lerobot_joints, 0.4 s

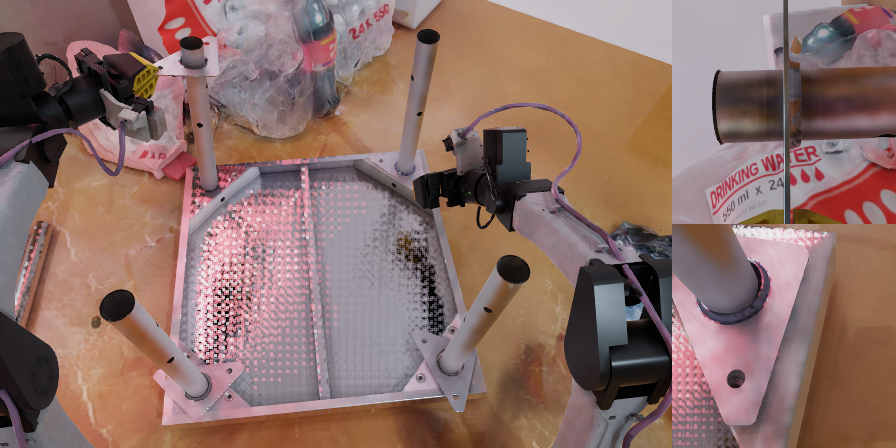R joints 6 115 85 -14 -16 -6, 534 -210 126, 67 34 -67, 36 -93 -11, 94. L joints 8 108 107 -13 48 105, 539 264 378, 75 -64 -17, -8 16 -98, 2. Camera -17 -5 831, 54 0 -84, 0 -100 0
{"right_j1.pos": 6.2, "right_j2.pos": 114.7, "right_j3.pos": 85.1, "right_j4.pos": -13.9, "right_j5.pos": -15.6, "right_j6.pos": -5.7, "right_grip.pos": 100, "left_j1.pos": 8.4, "left_j2.pos": 107.9, "left_j3.pos": 106.8, "left_j4.pos": -13.3, "left_j5.pos": 48.0, "left_j6.pos": 104.7, "left_grip.pos": 2}

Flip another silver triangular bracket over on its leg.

{"right_j1.pos": 6.2, "right_j2.pos": 115.2, "right_j3.pos": 85.1, "right_j4.pos": -13.9, "right_j5.pos": -15.6, "right_j6.pos": -5.6, "right_grip.pos": 100, "left_j1.pos": 8.5, "left_j2.pos": 107.5, "left_j3.pos": 108.2, "left_j4.pos": -13.8, "left_j5.pos": 50.5, "left_j6.pos": 103.7, "left_grip.pos": 0}
